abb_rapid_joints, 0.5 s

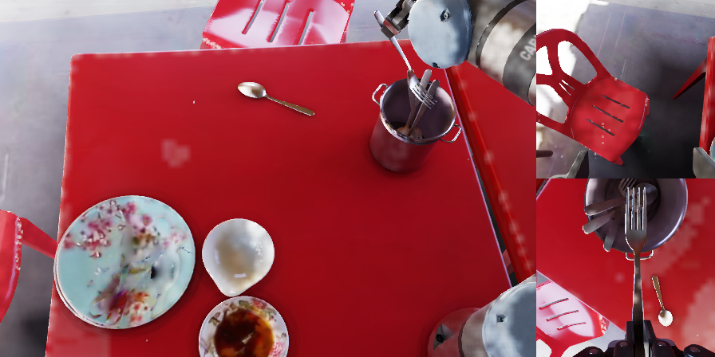R joints -81 -79 -118 -57 96 161, 474 -414 257, 26 15 -95, -48 88 0, 12. L joints -45 -53 -111 -86 70 41, 373 439 430, 47 -1 -88, 0 -100 1, 88. Camera 1 -5 875, 42 -19 -89, -35 -93 4
T_ROB_R: MoveAbsJ [-80.7,-78.5,-118.2,-56.6,95.7,161.4], vmax, fine, tool0;
T_ROB_R: g_MoveTo 11.9;
T_ROB_L: MoveAbsJ [-45.0,-52.9,-110.6,-86.2,70.3,41.0], vmax, fine, tool0;
T_ROB_L: g_MoveTo 87.5;

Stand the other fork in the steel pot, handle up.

T_ROB_R: MoveAbsJ [-85.1,-73.7,-131.8,-37.6,101.0,158.8], vmax, fine, tool0;
T_ROB_R: g_MoveTo 0.0;
T_ROB_L: g_MoveTo 87.6;
